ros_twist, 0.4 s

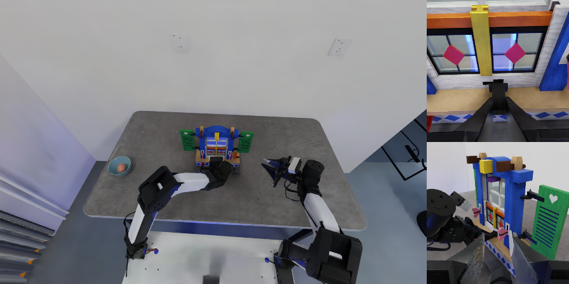R 326 -214 243, 53 84 -13, 84 -54 -3, 24. L 421 -11 86, 87 2 -50, 2 -100 0, 13. Camera -105 -5 890, 64 3 -77, 5 -100 1

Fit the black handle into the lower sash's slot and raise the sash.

right_twist: {linear: {x: 0.000, y: 0.000, z: 0.000}, angular: {x: 0.00, y: 0.00, z: 0.00}}
right_gripper: {position: 0.024}
left_twist: {linear: {x: 0.009, y: 0.001, z: 0.000}, angular: {x: 0.00, y: 0.00, z: 0.00}}
left_gripper: {position: 0.000}
